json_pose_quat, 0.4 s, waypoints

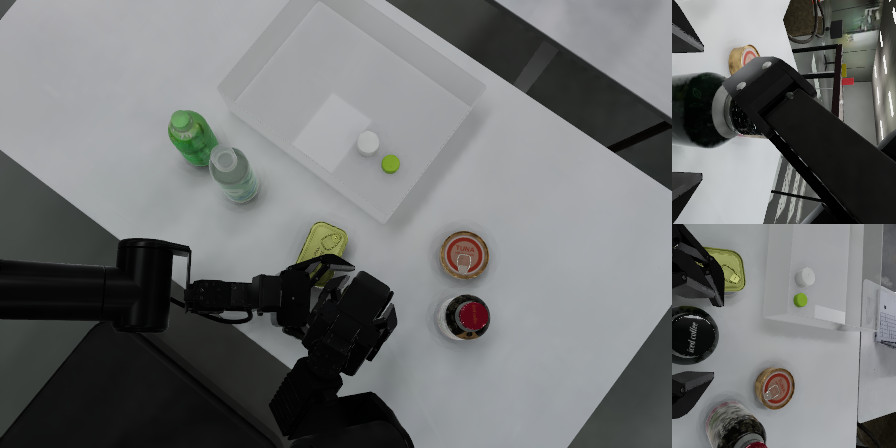R 477 -204 137, 64 5 -77, 8 -100 0, 66. L 467 -197 72, 55 -80 -25, -82 -57 1, 96. Camera 409 -205 1027, 14 11 -98, 61 -80 0
{"right": {"position": [0.477, -0.204, 0.137], "rotation": [0.014, -0.940, -0.037, -0.340], "gripper": 0.066}, "left": {"position": [0.467, -0.197, 0.072], "rotation": [0.287, 0.702, -0.366, 0.540], "gripper": 0.096}}

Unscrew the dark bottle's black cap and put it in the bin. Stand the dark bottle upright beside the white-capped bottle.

{"right": {"position": [0.478, -0.205, 0.138], "rotation": [0.014, -0.939, -0.038, -0.341]}, "left": {"position": [0.477, -0.211, 0.068], "rotation": [0.283, 0.701, -0.370, 0.540], "gripper": 0.097}}
